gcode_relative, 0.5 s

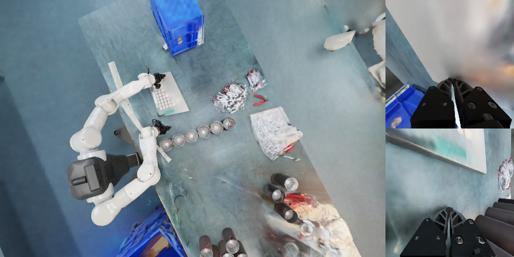R 416 163 21, 59 7 -81, 81 -12 58, 0. L 502 609 19, 51 32 -80, -86 22 -46, 0. Camera 573 30 1333, 2 5 -100, 95 -32 0

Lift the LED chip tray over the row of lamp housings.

T1 G91 G1 X-0.4 Y-0.9 Z-0.2
T2 G91 G1 X-5.5 Y-26.5 Z1.0 A-6.7 B3.9 C-3.8 S0.0
